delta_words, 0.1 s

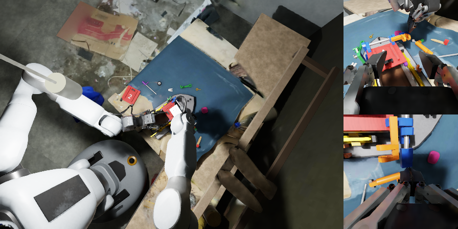R 112 1010 109, 23 96 18, 79 -29 54, 3. L -30 966 109, 87 46 17, 18 2 -98, 62. Camera 1087, 0 99 13, 100 0 0

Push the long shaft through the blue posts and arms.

R left 4 up 1 away 5 tipaway 0 close 1 L right 0 close 1
